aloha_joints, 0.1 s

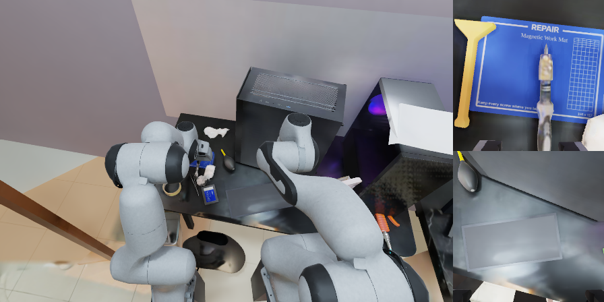R joints -1 -39 -1 -158 1 120 45, 330 -234 309, 1 2 -100, -2 -100 -2, 78. L joints -7 25 -2 -129 2 154 42, 532 140 68, 0 0 -100, -14 -99 0, 39. Camera -157 12 1159, 56 -4 -83, -7 -100 -1
[-0.126, 0.440, -0.042, -2.245, 0.037, 2.683, 0.732, 0.50, -0.009, -0.673, -0.016, -2.763, 0.009, 2.095, 0.783, 1.00]

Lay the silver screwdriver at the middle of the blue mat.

[-0.138, 0.446, -0.039, -2.238, 0.044, 2.682, 0.716, 0.53, -0.009, -0.673, -0.016, -2.763, 0.009, 2.095, 0.783, 1.00]
